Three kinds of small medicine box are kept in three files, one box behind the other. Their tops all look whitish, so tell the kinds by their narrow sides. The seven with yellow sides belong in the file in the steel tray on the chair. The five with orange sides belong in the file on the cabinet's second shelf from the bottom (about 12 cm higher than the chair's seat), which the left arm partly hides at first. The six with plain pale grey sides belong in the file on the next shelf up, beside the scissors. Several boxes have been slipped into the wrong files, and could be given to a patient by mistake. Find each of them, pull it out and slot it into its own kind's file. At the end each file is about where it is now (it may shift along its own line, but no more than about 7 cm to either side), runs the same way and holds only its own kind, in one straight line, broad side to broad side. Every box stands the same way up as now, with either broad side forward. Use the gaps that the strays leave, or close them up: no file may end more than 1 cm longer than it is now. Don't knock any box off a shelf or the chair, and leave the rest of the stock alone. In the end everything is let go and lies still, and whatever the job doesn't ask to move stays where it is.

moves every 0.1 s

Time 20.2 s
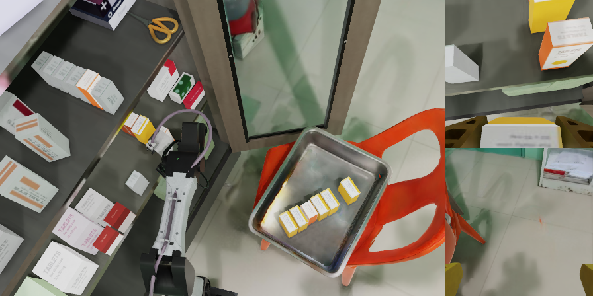C566 R638741294518555582598498480094 L428763356449579534556501583051

L568490510499527496490
L566491516497532495490
L563492519497534496490
L564493519497536497490
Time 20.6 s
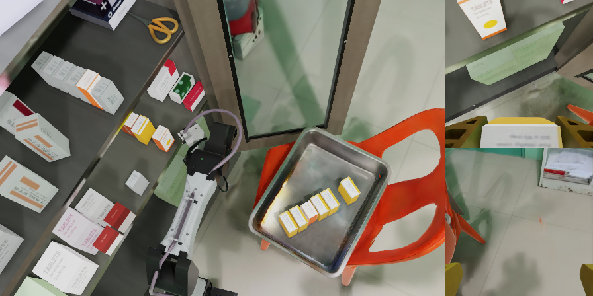C566 R638741294518555582598498480094 L453764360467583545581501558051

L566492515498537497490
L567490513499537497490
L568488509500538497490
L569488506501538498490
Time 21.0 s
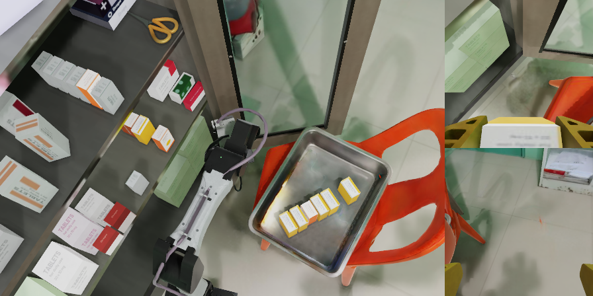C566 R638741294518555582598498480094 L475765363488585551597499524051

L569487502501538498490
L570486499502538498490
L570485496503538497490
L570484492504538497490
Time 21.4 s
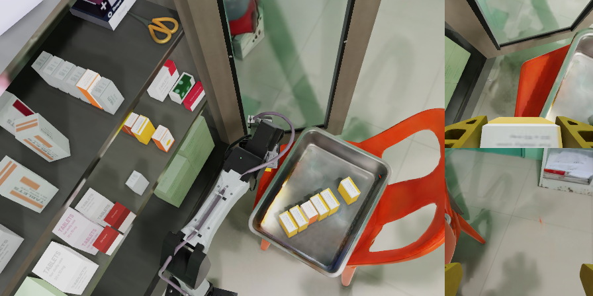C566 R638741294518555582598498480094 L497765362509586550599497487051

L570483488505538497490
L570482485506538496490
L569482481507538496490
L568481478507538496490
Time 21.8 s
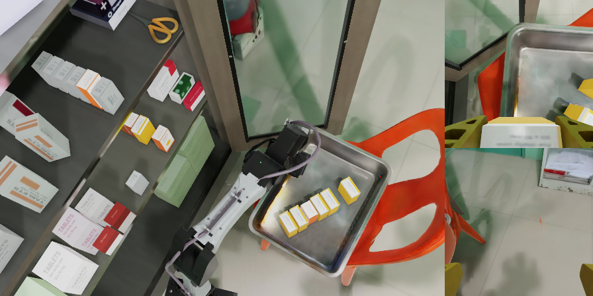C566 R638741294518555582598498480094 L518764356529584546587496451051

L566481474508537495490
L565480471508537494490
L560490466506534495490
L557499464505531496490
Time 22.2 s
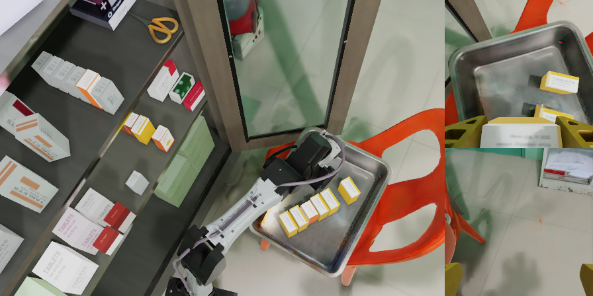C566 R638741294518555582598498480094 L537764346547580536565496424051

L548509470504523496490
L539517475504517497490
L525520482502510498490
L516520487500506499490
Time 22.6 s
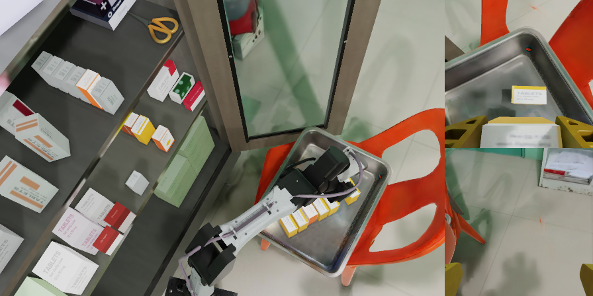C566 R638741294518555582598498480094 L549770339555577531552498415051

L509510493500504499490
L505501495
L504496496
L504495496
L503495496
L504495496
L503495496
L503495496
L503495496
L503495496
L503496496
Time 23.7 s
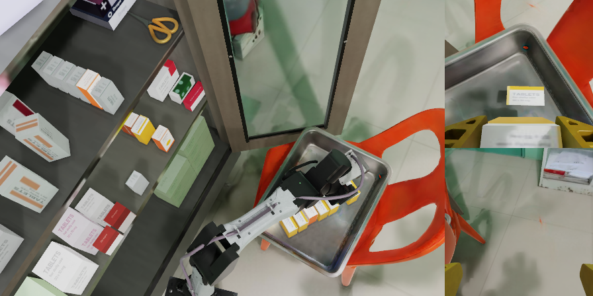C566 R638741294518555582598498480094 L550773339555577531551497414051

L503496496
L502496497
L502496498
L501496498
L501495498
L501496498
L501496498
L501496498
L501496498
L501496498
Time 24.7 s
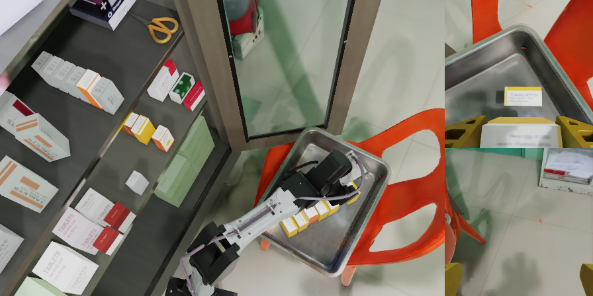C566 R638741294518555582598498480094 L551773338556577530550497413051

L501496499
L501496499
L500496500
L500496500
L503503500500500500505
L505509501499500500500
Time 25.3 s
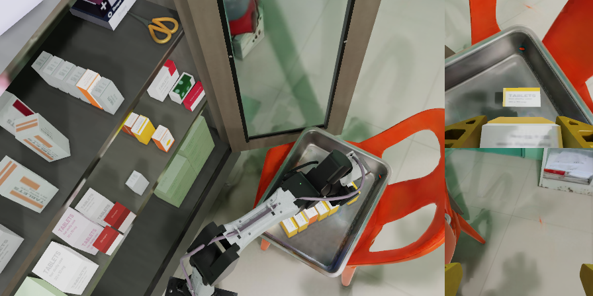C566 R638741294518555582598498480094 L551773338557577529549497413051

L505514501
L504521500
L501527499498499502500
L500528499498499502500
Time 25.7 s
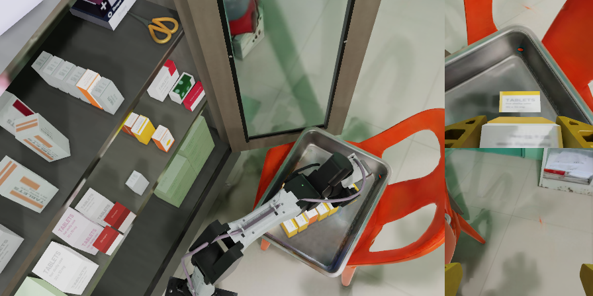C566 R638741294518555582598498480094 L553777338558576529548497413051

L499534499498499502500
L498539500498499502500
L498543500497499502500
L498543499497499502500
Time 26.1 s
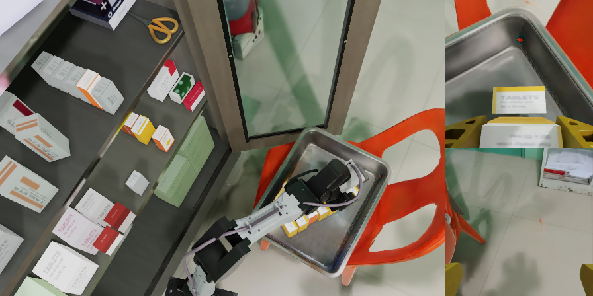C566 R638741294518555582598498480094 L553788338558576529548497412051

L499534500
L499526500
L499515501
L499508501
